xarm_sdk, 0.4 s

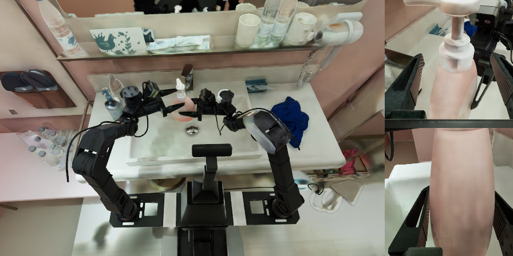R 366 82 180, 9 100 -1, 100 -9 -1, 56. L 360 101 251, 39 -92 -6, -92 -39 1, 70. Camera -152 41 879, 51 1 -86, -1 -100 -1
right.set_servo_cartesian([366.2, 81.9, 179.9, -125.6, -89.1, 30.2])
right.set_gripper_position(472)
left.set_servo_cartesian([359.7, 101.4, 250.8, 173.1, -86.7, -59.9])
left.set_gripper_position(588)

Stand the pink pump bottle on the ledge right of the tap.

right.set_servo_cartesian([381.8, 8.2, 172.3, -124.4, -88.9, 29.0])
right.set_gripper_position(127)
left.set_servo_cartesian([343.1, 197.0, 238.5, 185.2, -85.1, -50.0])
left.set_gripper_position(725)
